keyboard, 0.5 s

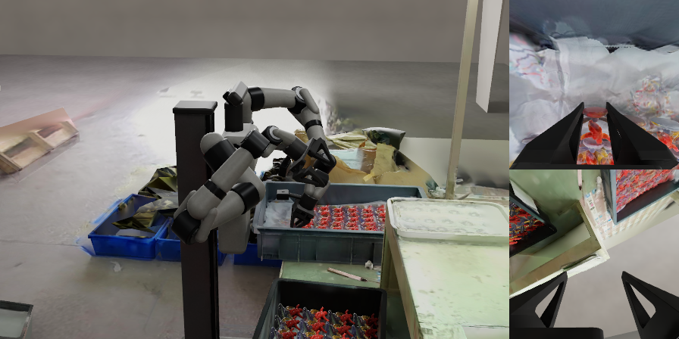R 200 593 1595, 78 62 -7, 38 -39 84, 89. L 134 905 1898, -44 90 3, 5 -1 100, 35. Base. Camera 963, 0 34 94, 100 0 0

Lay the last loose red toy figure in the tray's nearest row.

L> d11 f8 s1 x5
